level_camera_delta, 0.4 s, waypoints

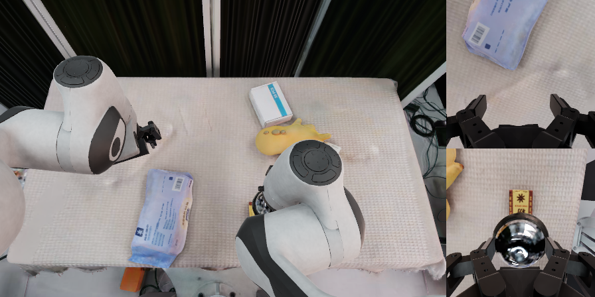R 127 698 132, -1 100 2, 3 2 -100, 66. L -208 697 265, 0 100 0, -94 -1 -34, 85. Camera 845, 2 93 36, 100 -2 0

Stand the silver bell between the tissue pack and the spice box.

R412555493498502499460 L500500500500500500501
